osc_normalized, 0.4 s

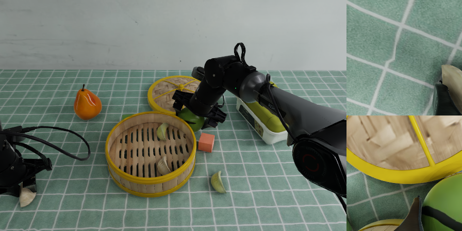R 523 -36 34, 32 23 -92, -30 -90 -33, 72. L 318 345 19, 14 6 -99, 35 -94 -1, 24. Camera 14 27 513, 74 -2 -68, -2 -100 1

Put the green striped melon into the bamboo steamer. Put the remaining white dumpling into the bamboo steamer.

[0.030, -0.059, 0.306, 0.043, -0.092, 0.002, -0.33, 0.003, -0.001, 0.269, 0.000, 0.000, 0.000, 0.63]
